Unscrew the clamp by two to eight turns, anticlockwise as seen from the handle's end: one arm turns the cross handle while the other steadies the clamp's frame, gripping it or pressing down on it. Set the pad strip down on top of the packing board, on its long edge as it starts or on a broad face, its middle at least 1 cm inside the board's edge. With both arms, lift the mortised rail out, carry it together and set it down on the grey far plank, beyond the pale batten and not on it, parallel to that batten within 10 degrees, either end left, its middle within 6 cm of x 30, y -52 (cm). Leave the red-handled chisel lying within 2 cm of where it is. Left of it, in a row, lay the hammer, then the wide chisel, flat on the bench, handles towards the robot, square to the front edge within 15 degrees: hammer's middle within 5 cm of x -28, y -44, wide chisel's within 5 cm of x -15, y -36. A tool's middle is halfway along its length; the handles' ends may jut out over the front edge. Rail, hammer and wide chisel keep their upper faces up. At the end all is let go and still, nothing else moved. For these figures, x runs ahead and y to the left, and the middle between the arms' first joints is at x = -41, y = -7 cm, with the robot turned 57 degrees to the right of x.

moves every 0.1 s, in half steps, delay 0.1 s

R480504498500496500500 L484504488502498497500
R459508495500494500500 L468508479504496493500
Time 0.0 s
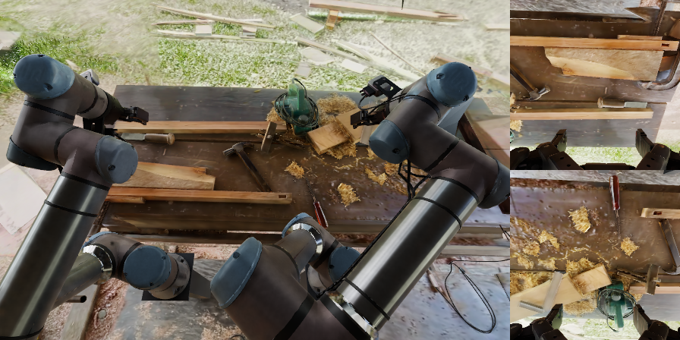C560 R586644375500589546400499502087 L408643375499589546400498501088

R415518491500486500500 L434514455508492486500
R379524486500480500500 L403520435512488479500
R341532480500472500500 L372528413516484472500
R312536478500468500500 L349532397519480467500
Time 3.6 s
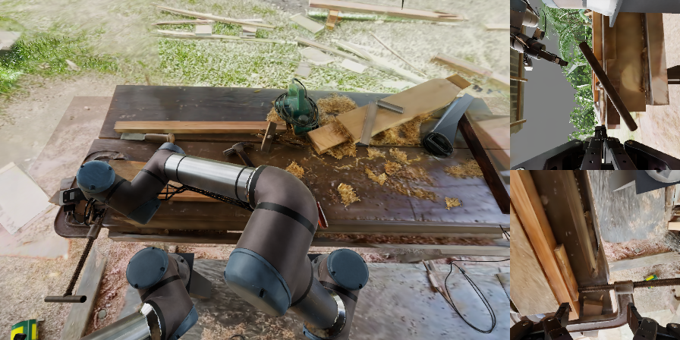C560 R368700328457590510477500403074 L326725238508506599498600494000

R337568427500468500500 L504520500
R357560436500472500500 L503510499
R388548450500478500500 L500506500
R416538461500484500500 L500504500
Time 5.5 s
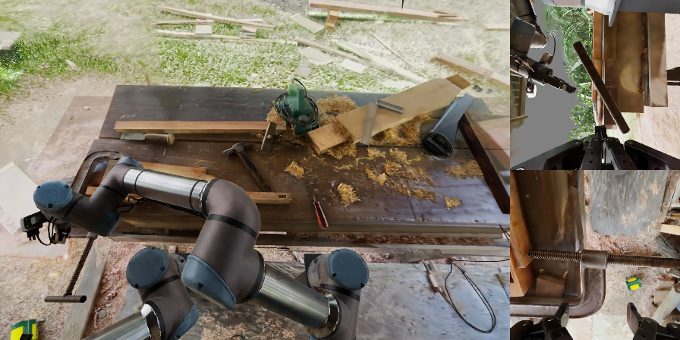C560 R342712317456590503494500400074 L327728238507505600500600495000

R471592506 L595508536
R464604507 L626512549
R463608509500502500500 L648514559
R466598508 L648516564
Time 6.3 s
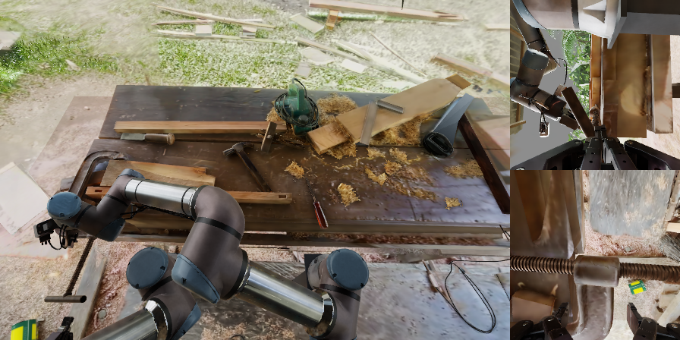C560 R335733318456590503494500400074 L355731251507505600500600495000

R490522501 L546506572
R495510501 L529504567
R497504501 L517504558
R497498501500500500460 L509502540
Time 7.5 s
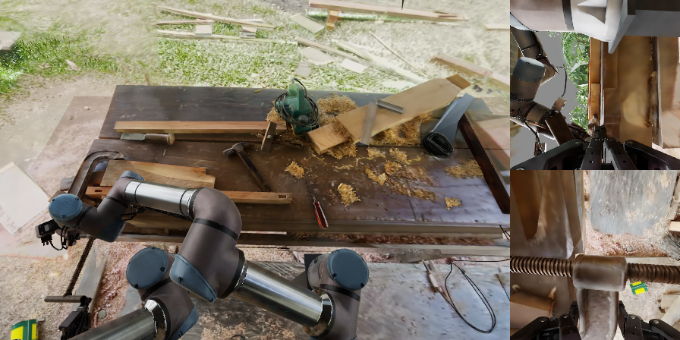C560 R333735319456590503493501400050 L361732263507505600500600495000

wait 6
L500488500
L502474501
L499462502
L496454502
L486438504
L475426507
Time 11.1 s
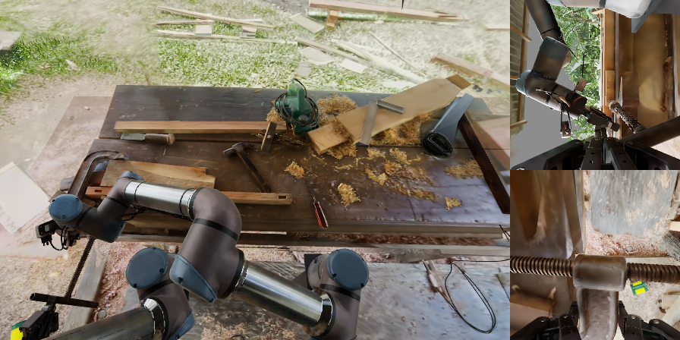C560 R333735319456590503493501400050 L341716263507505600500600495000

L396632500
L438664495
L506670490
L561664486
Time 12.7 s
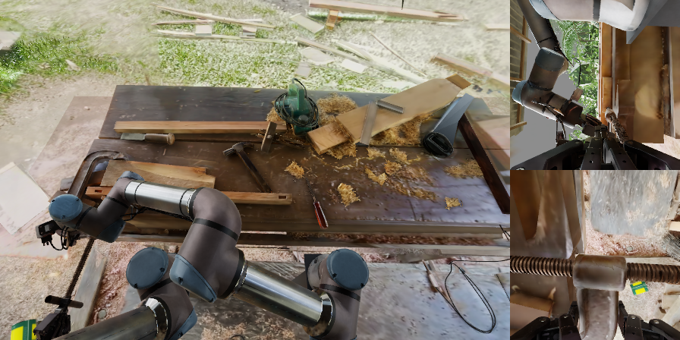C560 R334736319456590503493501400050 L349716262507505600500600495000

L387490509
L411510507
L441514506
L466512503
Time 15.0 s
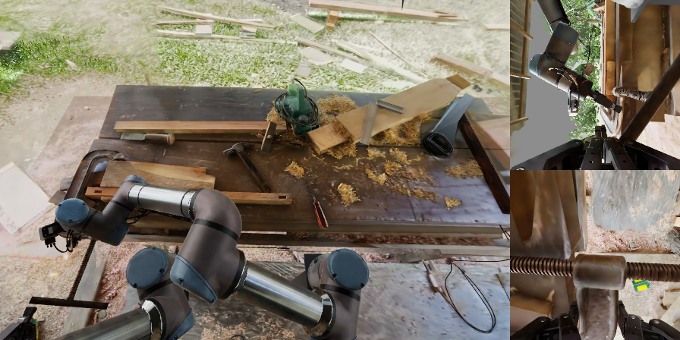C560 R334738319450586507493504400050 L333712253507506600500600494000

R498496499510500515524 L476400473472496505500
R498492499506500510524 L471384486468496507500
R500488500503500506524 L470376504461496508500
R501484498502500504524 L468372516456494509500
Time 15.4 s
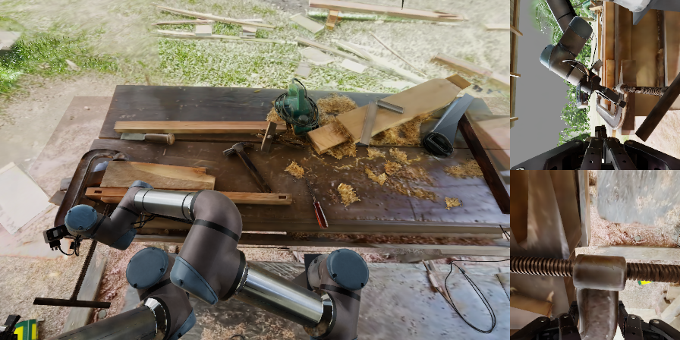C560 R334739319446583510493507400050 L330700250506517598499598483000

R511468497501500503524 L468380539451494509540
R523458500502502501510 L470388561448494510540
R550428501 L474406586448494510540
R572402502 L475420608450494511540
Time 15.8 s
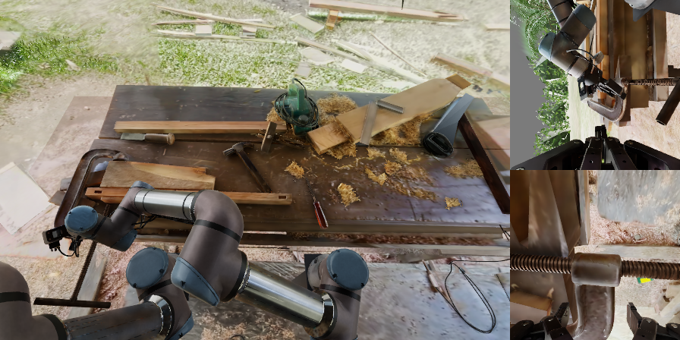C560 R335735318445583510493507401074 L326686255503538593496593463010

R606384517499500497500 L478440623453494510540
R631372529499500495500 L481454634457494510537
R652378548498500492500 L484470641461494508524
R668386564497500489500 L487480644463494509521
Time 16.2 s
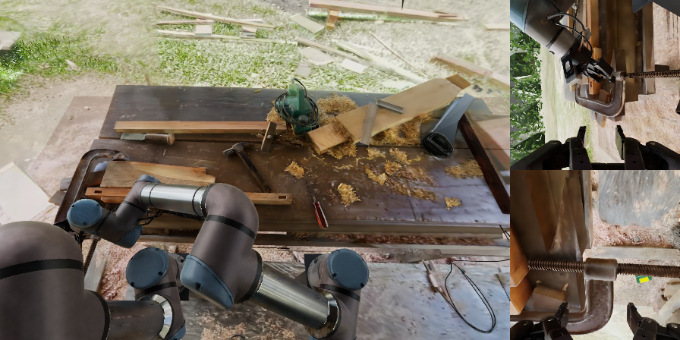C560 R348721320446584510493507401074 L324680270499555583494583445047

R676396575497500489500 L487490647464494507515
R681402583498500487500 L489496648463494509505
R684408585496498486500 L492504647461494508500
R688412587496498486500 L495510649460494509500
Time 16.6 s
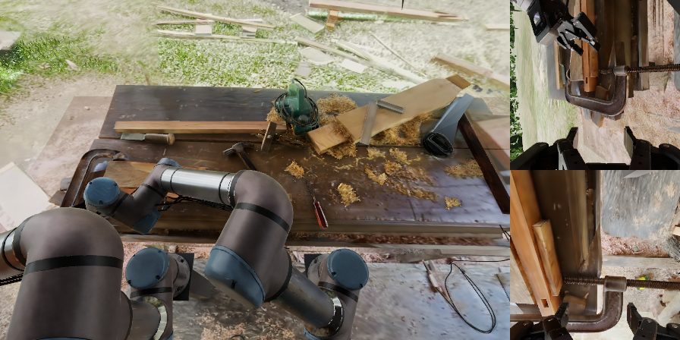C560 R369709329451586509493506400074 L322679288496568573493573432061

R692420582496498486500 L499518647460494509500
R696428580497500485500 L502524646460494509500
R702444574497500485500 L505532644460494509500
R708454568497500485500 L509538641458494508500
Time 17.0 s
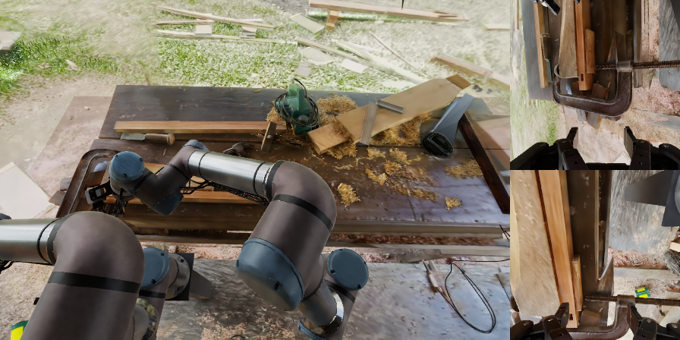C560 R392700339456590507494505400074 L322682305493580560493560420061

R712472561496500484486 L513548639458494508500
R715484556496498484486 L515554635457494510500
R717498548495498485486 L520562631460494509500
R718510542496498486490 L523568629460494509500
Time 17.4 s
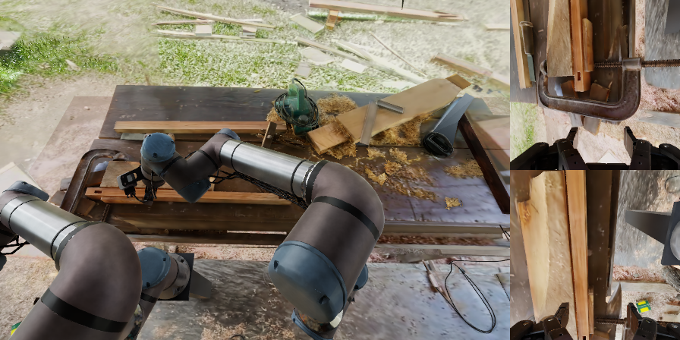C560 R417697346462592505495504400068 L324688322489589545493544410061

R718524535496500486493 L526574623460494509500
R716534529496500486500 L530580621460496509500
R715546524496500486500 L533586616461496508500
R713556518496500486500 L535588612463496509500
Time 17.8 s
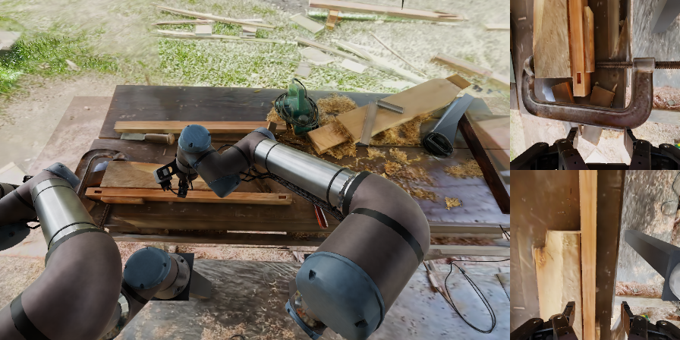C560 R443700351468595504495502400061 L327697337485595529494528404061

R712562515496500486500 L535588603464496507500
R710566512496500486500 L535584596466496508500
R702566510498498487500 L532576585468496507500
R693564509498498487500 L528570576471498506500
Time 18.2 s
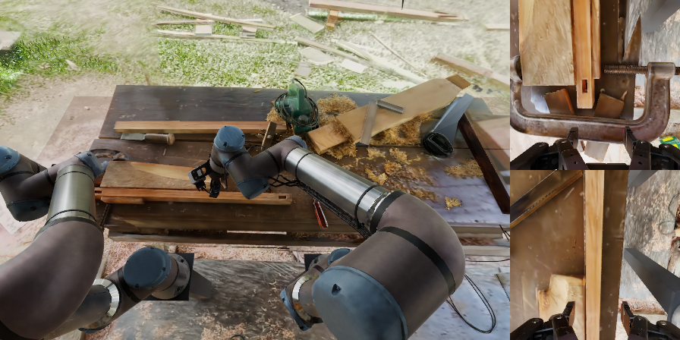C560 R468707353473596502496501400061 L331708349482597514495513401061

R669558507497498489500 L523556564476498505500
R647550506499500490500 L519548555481498505500
R615540504498500492500 L516538544485498503500
R589530502499500495500 L512528535489498503500
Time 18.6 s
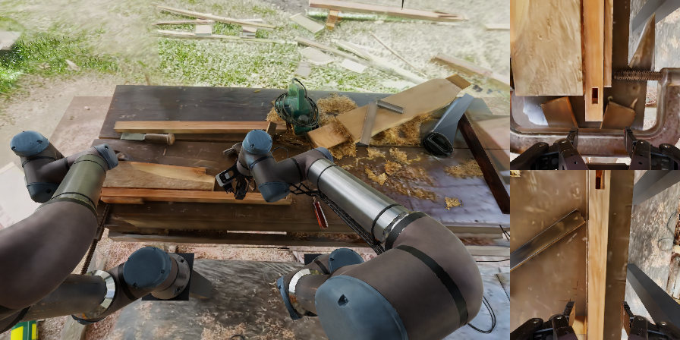C560 R488714354477597501496500400061 L334715356480598504496503400061

R559520502 L508518523493500500500
R536512502 L504510516
R521506500 L501506510
R511502501 L501502505
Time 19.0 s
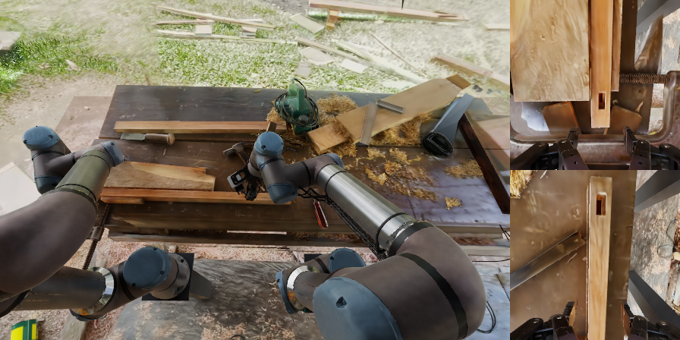C560 R495717354479598501497500400061 L335717358480598501496500400061

R507500500 L500500504
R504500500
hold
hold
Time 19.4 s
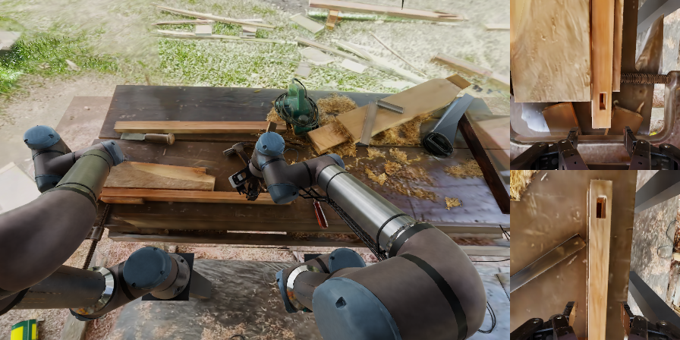C560 R495717354479598501497500400061 L335717359480598501496500400061

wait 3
R503518499 L501520498
R507538500 L502540497
R510566499 L500566496
R513590498 L501588494
R510594499 L501590494
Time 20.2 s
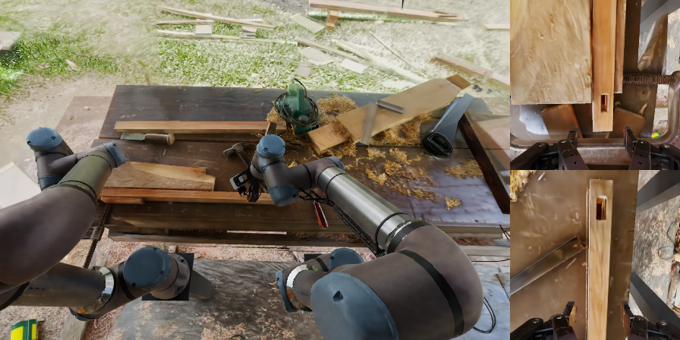C560 R496722354479598501496500400061 L335722359480598501496500400061

R507592500 L501586494
R503576499 L500574496
R498564499 L500562496
R498542499 L500542496
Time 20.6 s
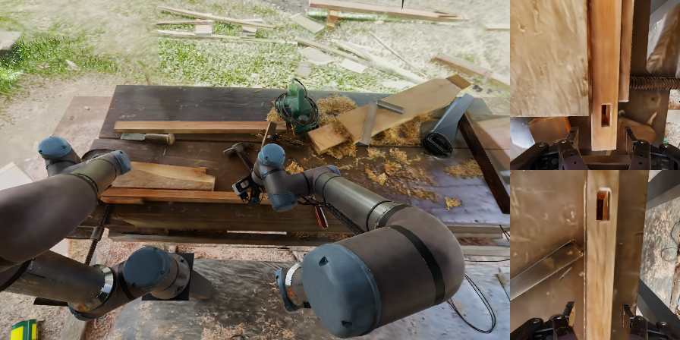C560 R497732354479598501496500400061 L335732359480598501496500400061

R497526501 L500526496
R497512501 L499514497
R497504501 L501506498
R498498499500502500460 L501500498500500500460
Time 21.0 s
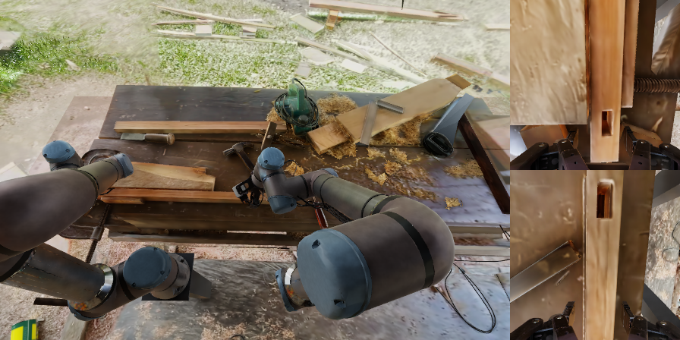C560 R497735354479598501496500400061 L335735358480598501496500400062

R498496499500502500460 L501496498500500500460
R498496499500502500460 L501496498500500500460
L501496498
R498498499500500500460 L501496498500500500460
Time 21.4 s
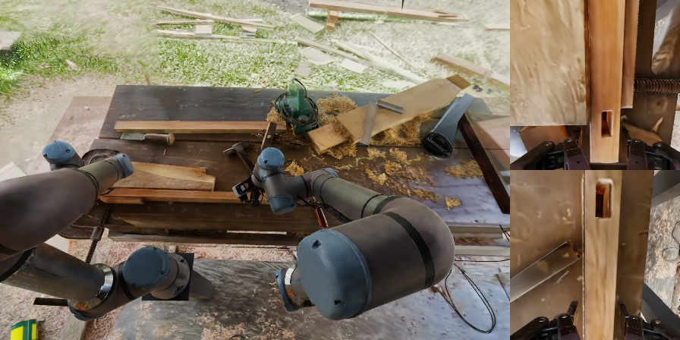C560 R497735354479598501496500400037 L335735358480598501496500400038

R499498502500500500463 L501496498500500500462
R499498502500500500469 L501494498500500500466
R499498502500500500469 L500496500500500500466
R497498501500500500469 L500496500500500500466
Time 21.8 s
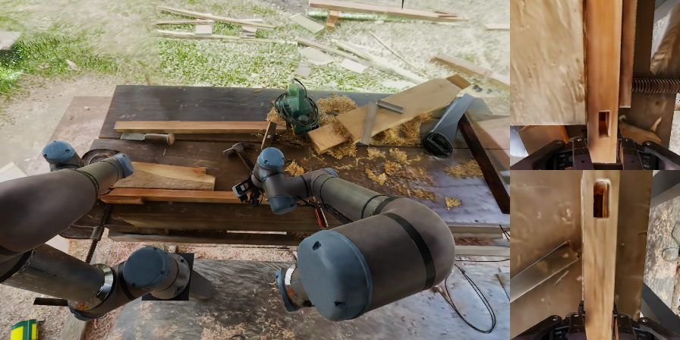C560 R497735354479598501496500400031 L335735358480598500496500400034

hold
R497478501 L500478500
R499458502 L500458500
R499430502 L500430500
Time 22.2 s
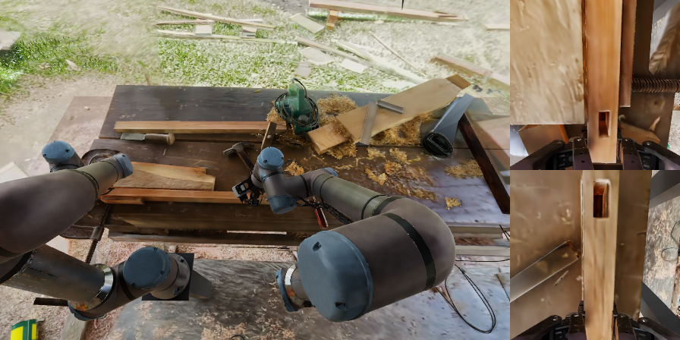C560 R497734353480598501496500400031 L335734358480598500496499400034

R499408502 L501408503
R496406502 L499404502
R495410501 L497408501
R486402504 L488400500
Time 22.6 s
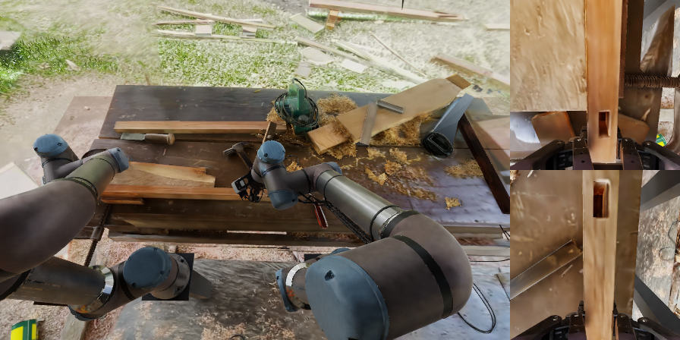C560 R497724354480598501496500400031 L335723358480598500496499400034

R481390505 L482390499
R466388531502498501490 L467388522
R453388558 L454388548502498501490
R438408605 L437408593
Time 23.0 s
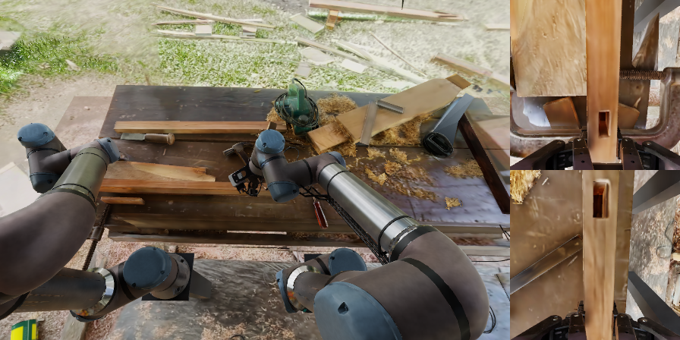C560 R494711355479598501496500400031 L332711359480598500496500400034

R424430645 L425428632
R418452676500496500490 L416450664
R413468697 L412466682500498500490
R415480709 L416478696
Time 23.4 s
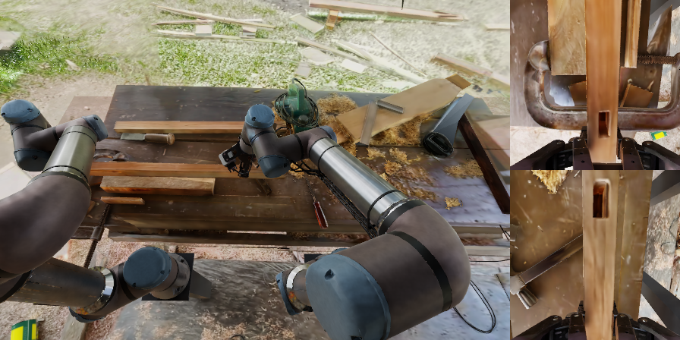C560 R485702373479598501497500400031 L323702375479598501497500400034

R420488717 L421484703500496500490
R428494722 L429490708
R437498727500496500490 L438494713
R449500731 L450498716
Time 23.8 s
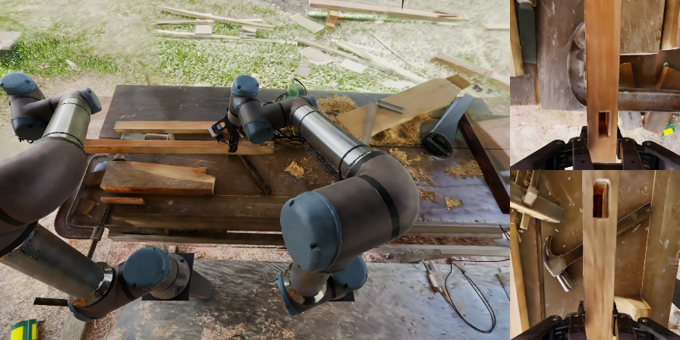C560 R476700399479598501498500400031 L314700399479598500498500400034

R459504732 L460502719
R470508734 L471506721500498500490
R479510734 L481508722
R486512734500496500490 L489510722500496500490
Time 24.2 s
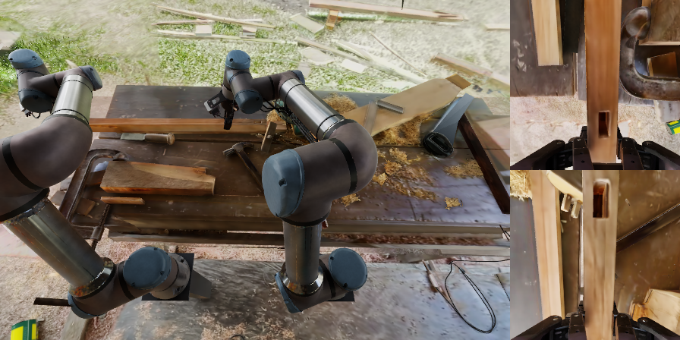C560 R471700427480598500499500400031 L309700426479598500499500400034

R492514735 L493512722
R494526727 L495524714
R497536719 L497536706
R497562687 L501560676
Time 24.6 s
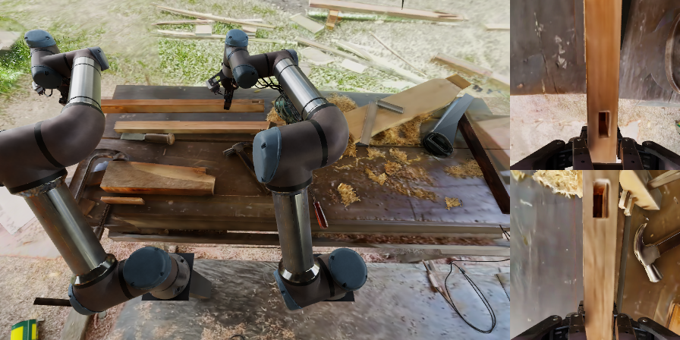C560 R470702456480598500500500400031 L307702452479598500500500400034

R500582657 L502580649
R502614609 L505612604
R502638573 L507636568
R504640541 L505638540
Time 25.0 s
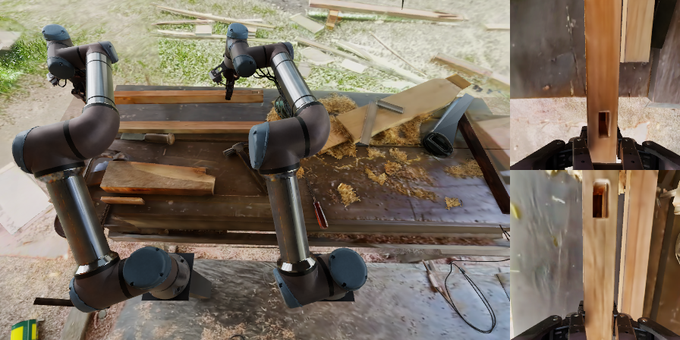C560 R470713473480598500500500400031 L307713469479598500501500400034

R502636524 L506634522
R503612511 L506612510
R501592505 L504590505
R501570503 L505568503
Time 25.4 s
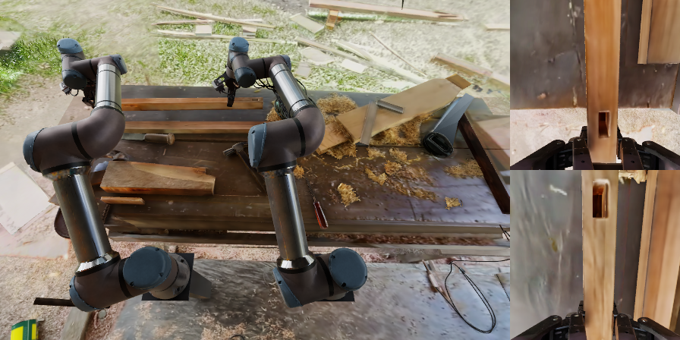C560 R470728476480598500500500400031 L308727471479598500501500400034

R499554502 L503554502
R499538502499498502527 L503538502500498500524
R499524502499498502527 L503524502500498500524
R500514500499498502527 L503516502500498500524
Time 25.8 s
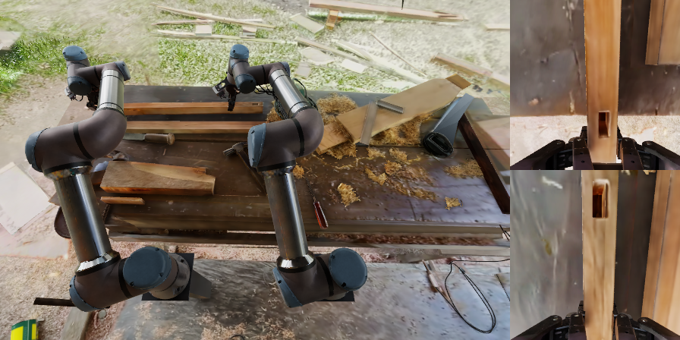C560 R470733476480598500501500400031 L308733471479598500501500400034

R500510500499498502527 L503510502500500500524
R500506500500498500526 L503506502500500500523
R500506500500500500511 L500506500498500499508
R502506501 L500504500
